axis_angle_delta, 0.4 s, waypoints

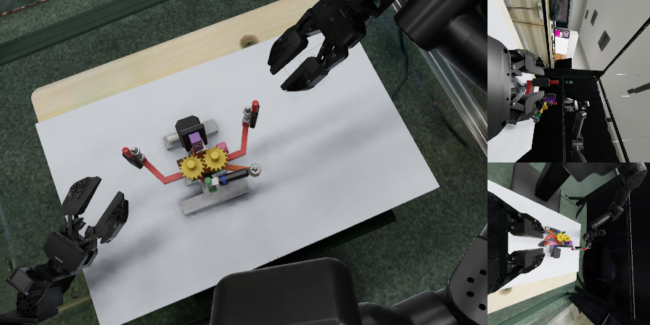R 456 -179 272, -10 73 -68, 99 12 -2, 27. L 414 191 166, 54 -79 27, -83 -56 2, 43. Camera 131 40 1046, 25 -12 -96, -39 -92 1

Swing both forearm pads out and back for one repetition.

right position: 0.2 -0.1 0.2; rotation: -0.33 -0.70 -0.64 0.9
left position: 0.0 0.0 0.0; rotation: 0.12 -0.53 -0.84 0.8; gripper: 4.5
